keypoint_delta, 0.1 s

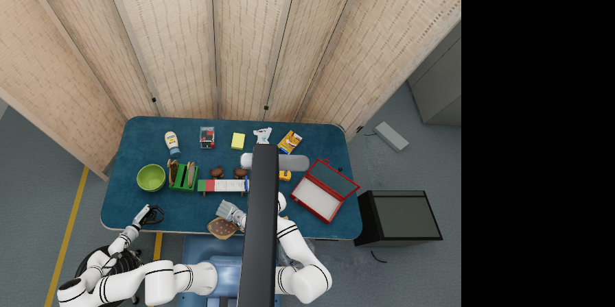R 18 1277 276, 13 95 -28, -81 26 52, 53, tips -32 68 138, -36 135 137, -30 80 72, -46 84 67, -64 89 60. L -295 1160 257, 98 -5 17, -13 41 90, 13, tips 33 86 131, 38 115 129, 32 81 71, 49 85 65, 65 90 57. Camera 1297, 1 89 45, 100 -2 0

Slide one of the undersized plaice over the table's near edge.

R499500492506498496494501503t500500500i500500500m500500500 L500500500499503506501497494t500501500i500499500m500500500
